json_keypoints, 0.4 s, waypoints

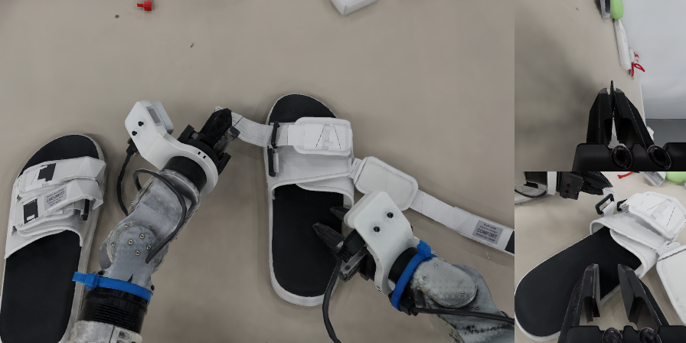R 324 -75 34, 70 56 -44, 64 -76 5, 22. L 466 38 51, 84 -42 -33, 8 -51 86, 2. Camera 83 28 661, 45 -4 -89, -8 -100 0
{"right": {"points": [240.1, -142.3, 87.1, 310.4, -59.0, 32.8, 337.3, -90.9, 34.7]}, "left": {"points": [365.0, 88.1, 90.4, 467.3, 32.0, 60.0, 465.4, 43.3, 41.0]}}

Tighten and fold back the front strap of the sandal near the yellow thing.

{"right": {"points": [230.6, -144.9, 71.5, 295.9, -64.0, 8.0, 322.6, -95.9, 8.4]}, "left": {"points": [347.2, 88.3, 94.1, 459.2, 54.8, 65.2, 456.4, 65.6, 48.6]}}
